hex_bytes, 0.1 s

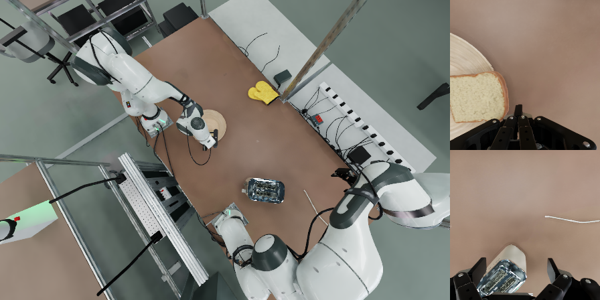R 565 662 -52, -4 100 -3, 56 0 -83, 89. L -135 970 198, 0 99 -13, 1 -13 -99, 1. Camera 1094, 1 99 17, 100 -1 0

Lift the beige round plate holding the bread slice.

8008008008008008000008088018537BA7FE800FE9
